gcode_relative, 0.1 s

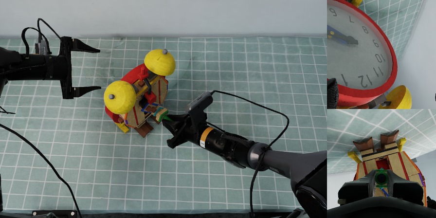R 287 -14 97, 51 71 -49, -68 68 28, 16. L 372 176 232, 33 -74 -59, 88 1 48, 84. Camera -7 -3 852, 40 0 -92, 1 -100 0

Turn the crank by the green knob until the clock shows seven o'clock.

T1 G91 G1 X0.8 Y-0.6 Z1.2 A0.0 B0.0 C0.0 S11.0
T2 G91 G1 X0.0 Y0.0 Z0.0 A0.0 B0.0 C0.0 S84.9
